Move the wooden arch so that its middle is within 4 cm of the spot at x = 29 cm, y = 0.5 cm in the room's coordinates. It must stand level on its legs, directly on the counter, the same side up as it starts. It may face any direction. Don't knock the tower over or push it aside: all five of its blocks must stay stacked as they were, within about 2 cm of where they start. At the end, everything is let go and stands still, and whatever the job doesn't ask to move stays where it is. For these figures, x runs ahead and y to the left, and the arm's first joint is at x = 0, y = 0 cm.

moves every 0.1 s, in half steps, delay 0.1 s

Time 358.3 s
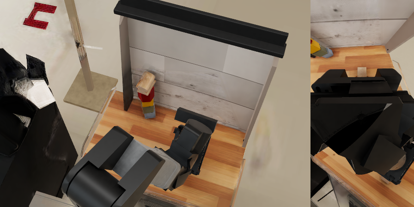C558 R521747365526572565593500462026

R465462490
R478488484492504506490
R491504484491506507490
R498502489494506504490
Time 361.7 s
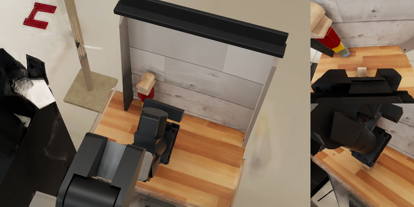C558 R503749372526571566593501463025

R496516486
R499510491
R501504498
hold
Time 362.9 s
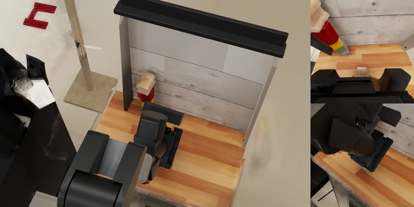C558 R503751370526572564593500462048

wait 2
R491476482499500502509
R485450465499500502509
R478424448500500500523
R474420436497500501515
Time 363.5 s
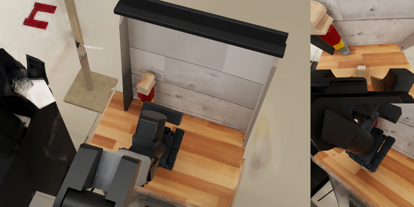C558 R502745368527570566593500462061

R475464438490500505509
R482502449483502507500
R488520466483502507500
R492512480488502504500
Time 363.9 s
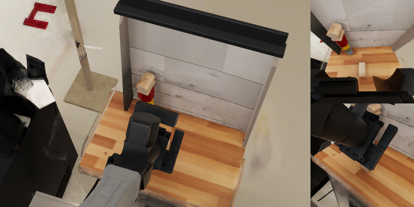C558 R500737362527569567593500463074

R496502492
R497498497
R499494502
R500492506
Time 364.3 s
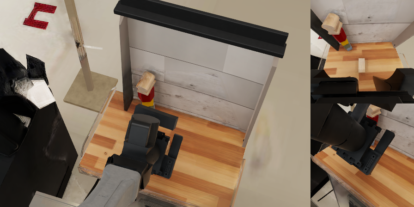C558 R499739360526573563593500462074

R502490507
R502492507
R502494505
R501496503
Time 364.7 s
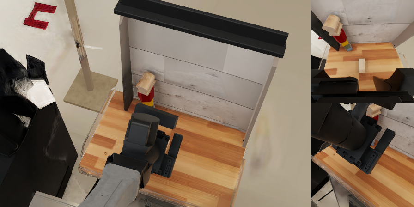C558 R499738360526573563593500462074

R501496503
hold
hold
hold
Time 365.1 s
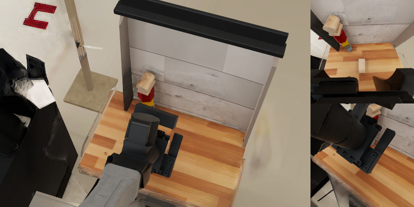C558 R499738360526573564593500462074

hold
hold
hold
hold
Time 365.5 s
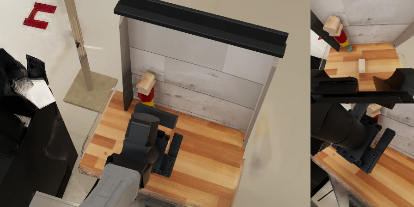C558 R499738361526573564593500462074

hold
hold
hold
hold
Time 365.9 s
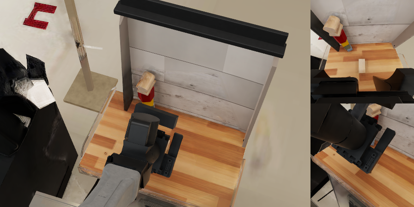C558 R499738361526573564593500462074

done
